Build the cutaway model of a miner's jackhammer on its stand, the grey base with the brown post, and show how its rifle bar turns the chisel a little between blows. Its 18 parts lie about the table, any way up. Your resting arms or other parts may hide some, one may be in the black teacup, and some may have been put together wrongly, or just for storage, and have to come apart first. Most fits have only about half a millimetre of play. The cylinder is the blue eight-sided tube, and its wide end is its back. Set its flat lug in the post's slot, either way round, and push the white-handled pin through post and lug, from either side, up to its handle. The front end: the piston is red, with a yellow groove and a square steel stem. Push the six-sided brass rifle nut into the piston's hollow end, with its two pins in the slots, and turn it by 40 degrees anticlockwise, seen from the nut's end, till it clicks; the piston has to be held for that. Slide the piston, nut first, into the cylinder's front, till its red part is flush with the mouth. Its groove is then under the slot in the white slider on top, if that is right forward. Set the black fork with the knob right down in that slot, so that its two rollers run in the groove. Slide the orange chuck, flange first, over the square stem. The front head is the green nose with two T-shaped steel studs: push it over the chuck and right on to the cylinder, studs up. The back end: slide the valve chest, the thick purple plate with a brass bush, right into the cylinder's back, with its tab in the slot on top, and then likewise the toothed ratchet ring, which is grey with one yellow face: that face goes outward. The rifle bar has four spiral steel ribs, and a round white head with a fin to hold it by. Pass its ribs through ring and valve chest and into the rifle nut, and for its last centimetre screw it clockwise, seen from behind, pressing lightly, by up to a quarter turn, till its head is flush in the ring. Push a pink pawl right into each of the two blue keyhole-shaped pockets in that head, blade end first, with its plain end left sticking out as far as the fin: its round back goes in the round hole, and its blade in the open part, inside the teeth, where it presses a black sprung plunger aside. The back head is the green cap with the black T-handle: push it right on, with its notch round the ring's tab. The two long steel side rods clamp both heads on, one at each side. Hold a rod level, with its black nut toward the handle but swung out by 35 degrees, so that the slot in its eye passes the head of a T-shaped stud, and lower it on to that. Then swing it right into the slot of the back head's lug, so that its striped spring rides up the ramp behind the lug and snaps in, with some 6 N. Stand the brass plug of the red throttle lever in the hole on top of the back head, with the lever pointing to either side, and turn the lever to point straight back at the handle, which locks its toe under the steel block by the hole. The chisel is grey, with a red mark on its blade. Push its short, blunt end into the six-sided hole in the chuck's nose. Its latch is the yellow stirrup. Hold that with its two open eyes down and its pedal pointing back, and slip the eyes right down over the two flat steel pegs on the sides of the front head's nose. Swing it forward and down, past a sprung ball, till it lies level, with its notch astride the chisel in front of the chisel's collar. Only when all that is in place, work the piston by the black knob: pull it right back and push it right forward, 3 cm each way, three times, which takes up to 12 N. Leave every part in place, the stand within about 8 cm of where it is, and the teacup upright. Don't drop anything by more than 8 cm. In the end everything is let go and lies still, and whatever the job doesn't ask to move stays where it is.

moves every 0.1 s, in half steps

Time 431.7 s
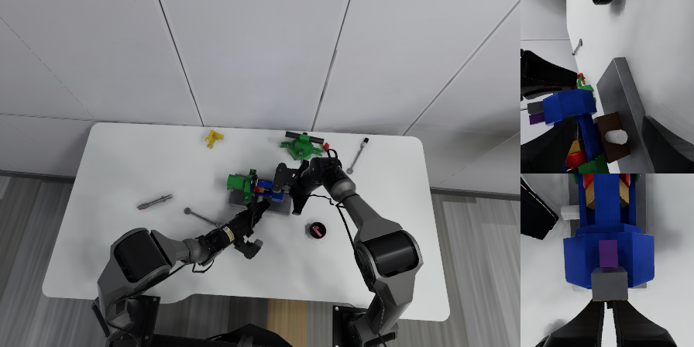C567 R519724322473596504520501598007 L498727311567543560466590474070

R494502501
R492502500
R494502501
R494502499
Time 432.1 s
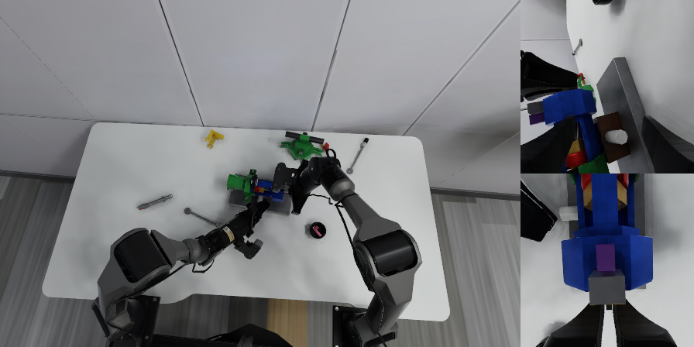C567 R519724322474596504520501598007 L498727311567543560466590474070

R494502499
R494502499
R494502499
R494502499
R494502499
R494502499
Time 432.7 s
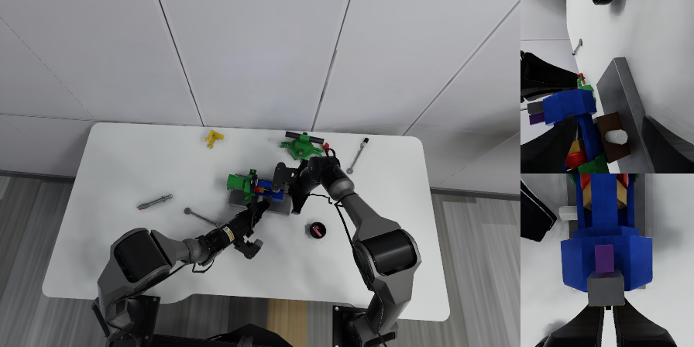C567 R519724322474596504520502598007 L498727311567543560466590474070

R494502499
R500500500
hold
hold
hold
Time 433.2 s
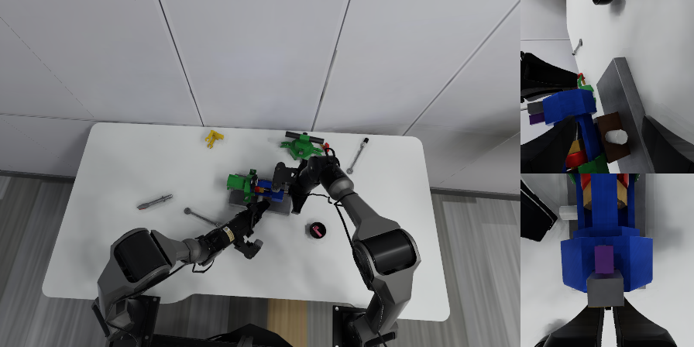C567 R519724322474597503519502598007 L498727311567543560466590474070

R500500500500500500514
R500500500500500500507
hold
R512502501
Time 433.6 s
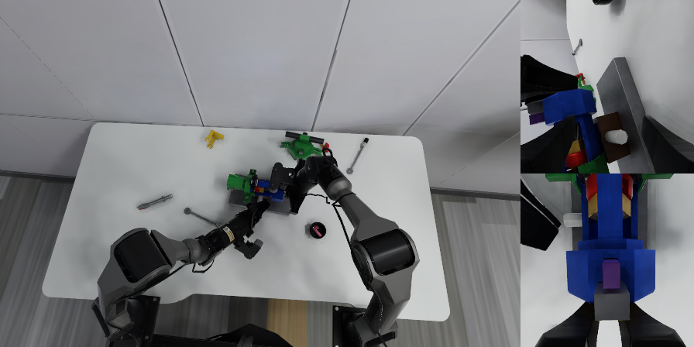C567 R517724322473596503518502598014 L498727311567543560466590474070

R514504501
R512504501
R512504501
R514504501
R514504501
R510504500
R510504500
R510504500
R510502500
R508502500
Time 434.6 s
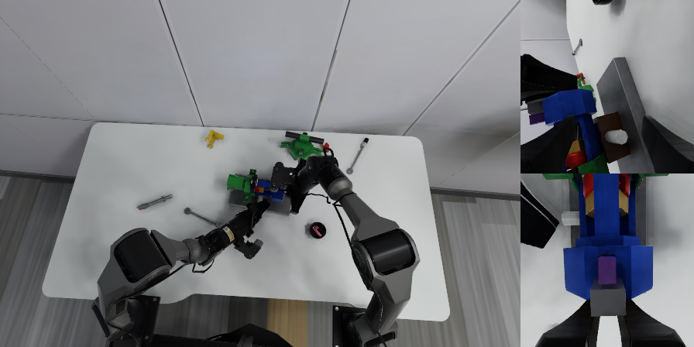C567 R517724322473596503519502598014 L498727311567543560466590474070

R504502499
R503502497
R503502497
R502502498
R503502497
R503502497
R502502498
R503502497
R503502497
R502502498
R503502497
R503502497
R502502498
R521464488498506498500
R537426480497512495500
R555448455492532488500
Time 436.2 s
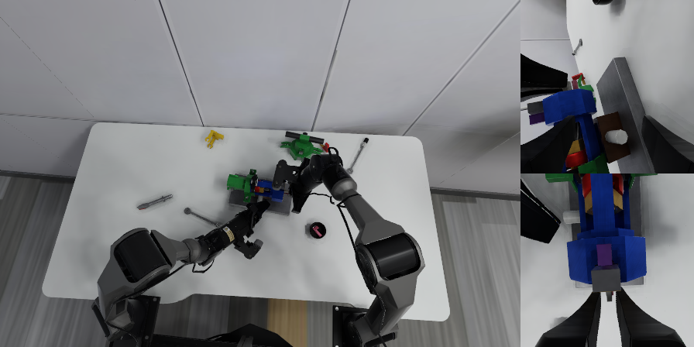C567 R520719321474597504524502597014 L498727311567543560466590474070

R566488433488548481500
R572528418484560478500
R570544417487566477500
R569542421491566477500
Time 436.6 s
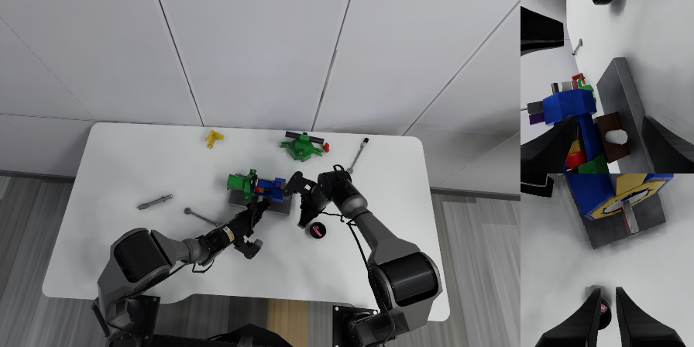C567 R532722307488599501555506583014 L498727311567543560466590474070

R567540423493566476500
R553530436494554480500
R542522450497542485500
R524508475500522490500
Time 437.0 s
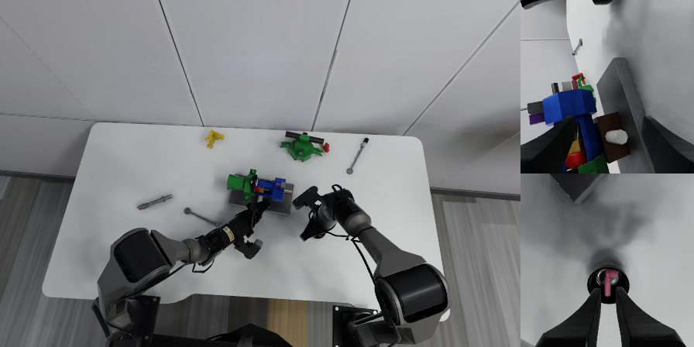C567 R540728296499600498578502562014 L498727311567543560466590474070

R512500490503508495500
R504494499
R502494500
R502494500
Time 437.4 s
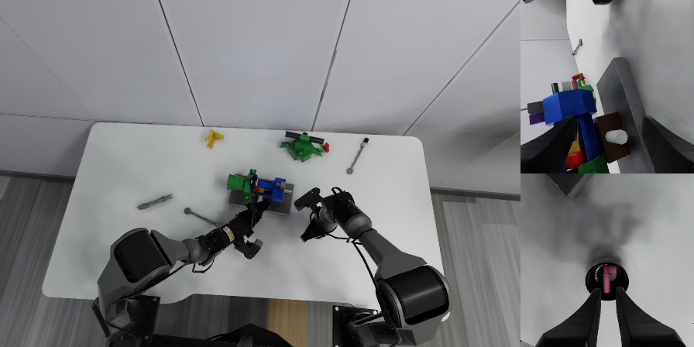C567 R541728296500600498580501560014 L498727311567543560466590474070

R502494500
R502494500
R502494500
R502494500
R502496498
hold
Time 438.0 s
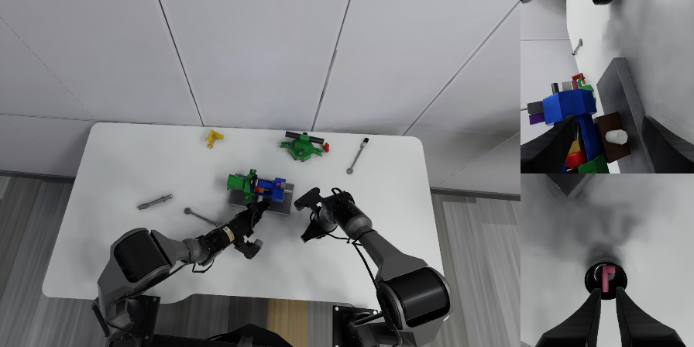C567 R541728296500600499579500561014 L498727311567543560466590474070

hold
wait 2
R498508498
R495516495
R497514495
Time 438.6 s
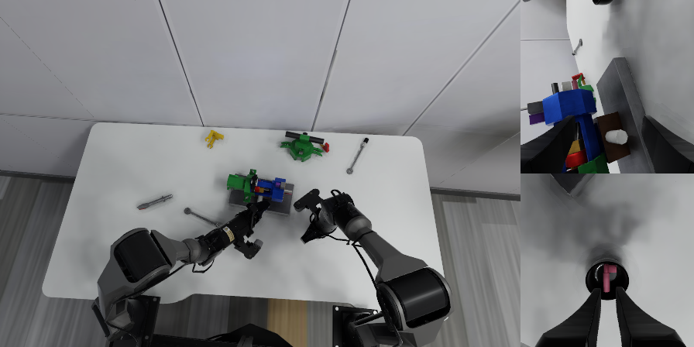C567 R541728295500600500579500561014 L498727311567543560466590474070

R498516498
R500518498
R500520498
R500522498
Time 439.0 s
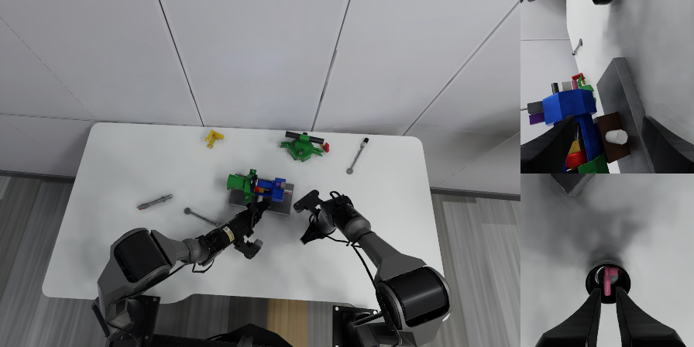C567 R540730295500600501579499561014 L498727311567543560466590474070

R500524498
R500520498
R501518496
R501514496
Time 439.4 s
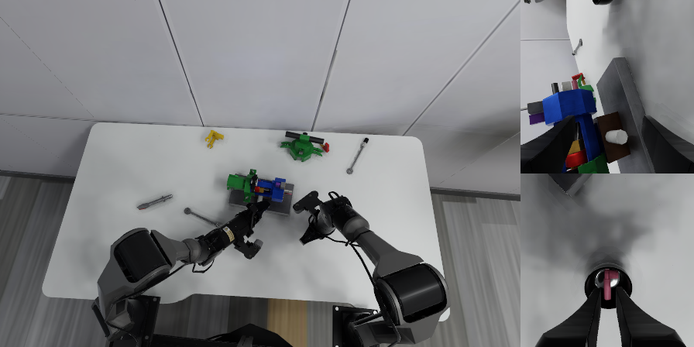C567 R540732295500600501579499561014 L498727311567543560466590474070

R501512496
R500510498
R500508498
R500508498
R500508498
R500508498
R500508498
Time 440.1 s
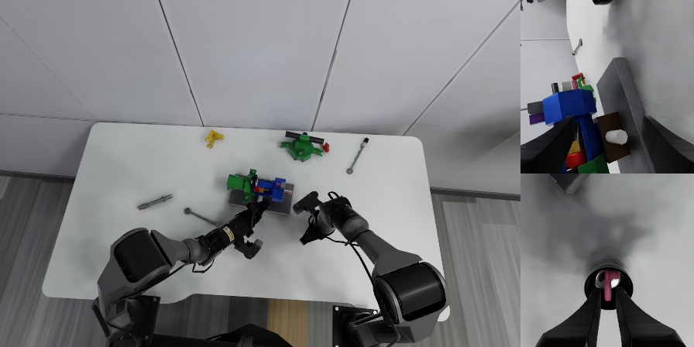C567 R540733295500600500579500561014 L498727311567543560466590474070

R500506498
hold
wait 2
R500504500
R500506502
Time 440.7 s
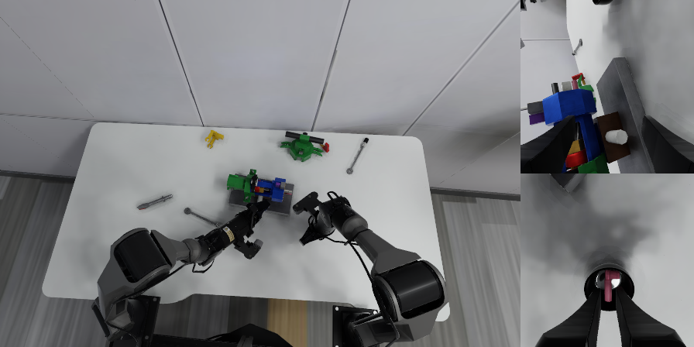C567 R541733295500600500579500561014 L498727311567543560466590474070

R500510502
R500512502
R500512500
R500512498
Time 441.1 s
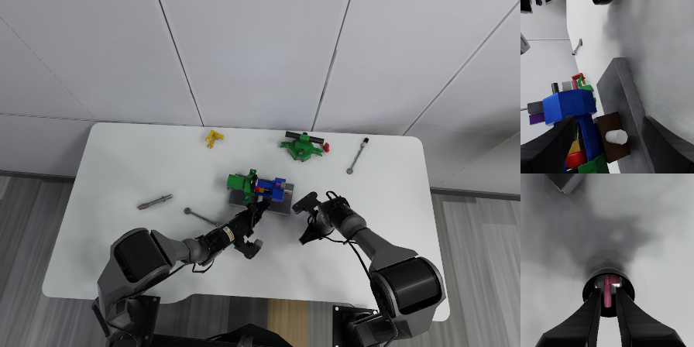C567 R540735296500600500579500561014 L498727311567543560466590474070

R500512498
R500512498
R500510498
R500510498
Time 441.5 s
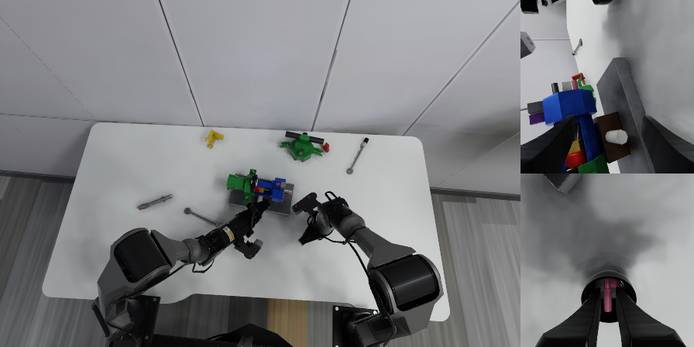C567 R540737296500600500579500561014 L498727311567543560466590474070

R501508496
R501508496
R501508496
R500508498
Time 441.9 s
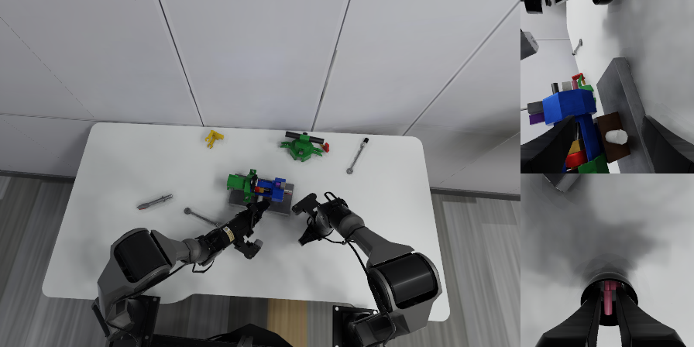C567 R540738296500600500579500561014 L498727311567543560466590474070

R500508498
R501508496
R500500500
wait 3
R500500500500500500486
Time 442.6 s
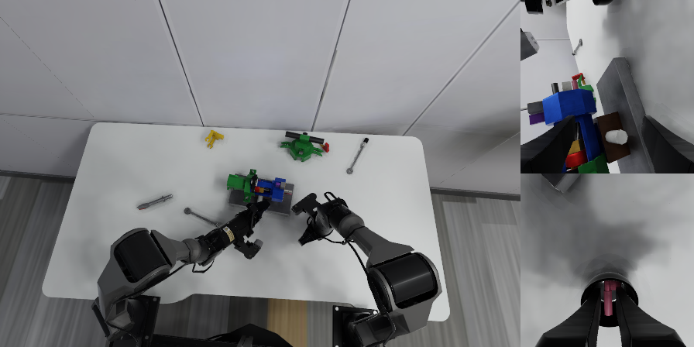C567 R540738296500600500579500561014 L498727311567543560466590474070

R500500500500500500486
R500500500500500500494
R500500498500500500494
R500500500500500500494
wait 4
R500496498
R500492498
R500488498
R500482500
R500474502
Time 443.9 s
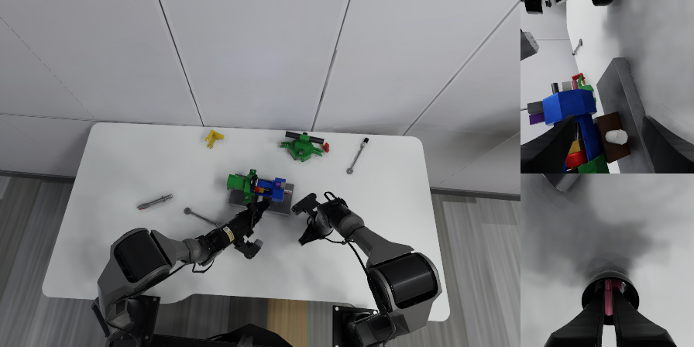C567 R540737295501600500579500561007 L498727311567543560466590474070

R500468502
R500464502
R500462502
R498462500
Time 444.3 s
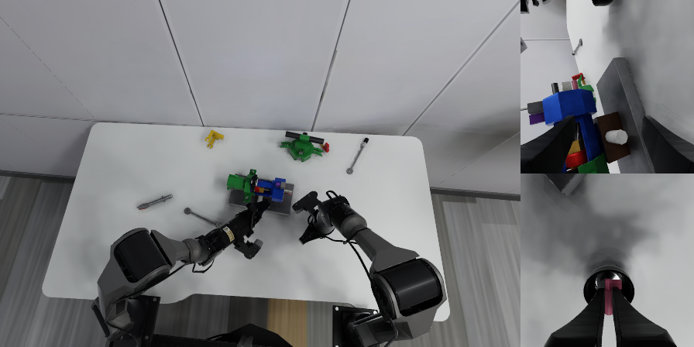C567 R540733296501600500579499561007 L498727311567543560466590474070

R498462500
R498470500
R498480502
R498486502
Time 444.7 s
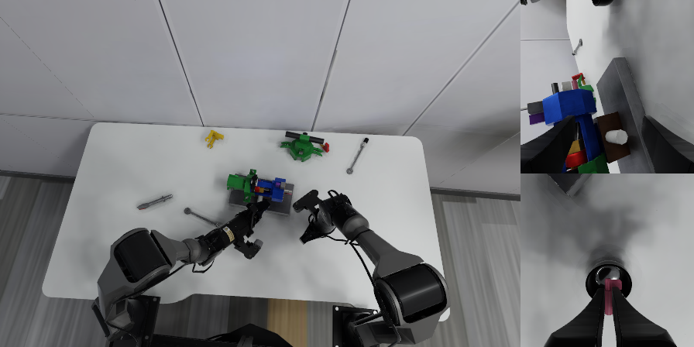C567 R540730296501600500579499561007 L498727311567543560466590474070

R498488502
R498488502
R498488502
R498488502
R498488502
R498490502
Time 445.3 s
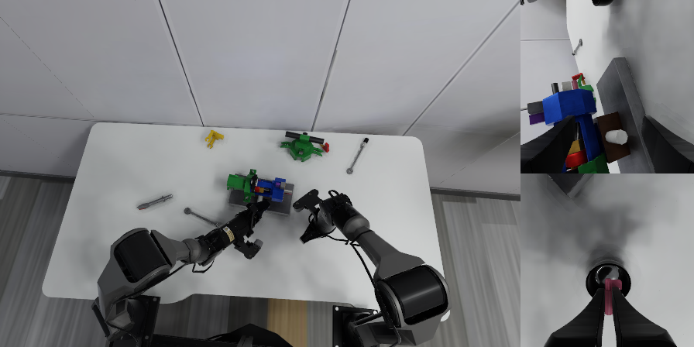C567 R540730296501600500579499561007 L498727311567543560466590474070

R498494502
hold
hold
hold
R489490520503482503494 L505480468478508499500
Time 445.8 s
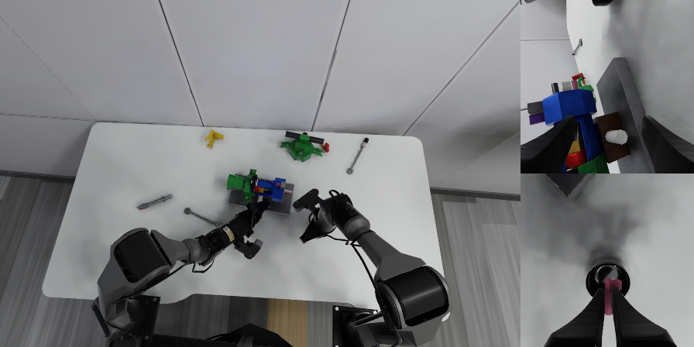C567 R540729296501600501579499562007 L498726311567543560466590473070

R479480540505466507494 L510462437455514498500
R468470558508450510494 L503466425441510509500
R466470562508442510494 L490482426438504521500
R468474562506440510494 L473498447445488537500
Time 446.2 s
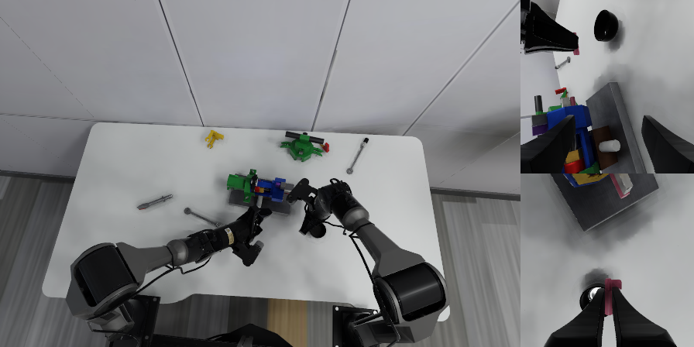C567 R535723306494600507559498581007 L499721300567562541461576449070

R469474565506438510494 L465504463453478545500
R467474564506438510494 L461506481465470545500
R479486540503458505494 L468502495478470532500
R479488538503460505494 L465500509486462534500
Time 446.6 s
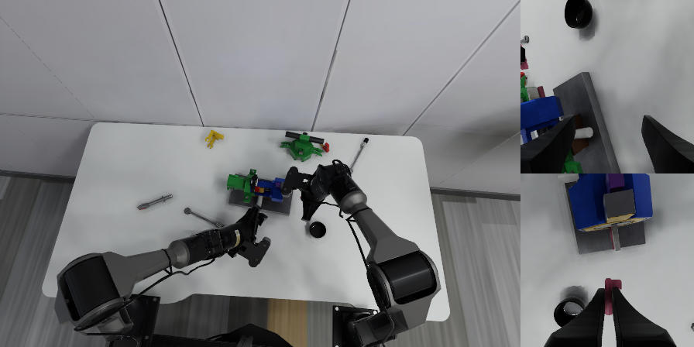C567 R529717316486599508531496595007 L495722297545582536456555430070

R468492534503468505494 L472494524500452535500
R451494534503470505494 L476494536506442538500
R465500521499484504494 L494500546521440527500
R478506507498492502494 L509504551531444519500
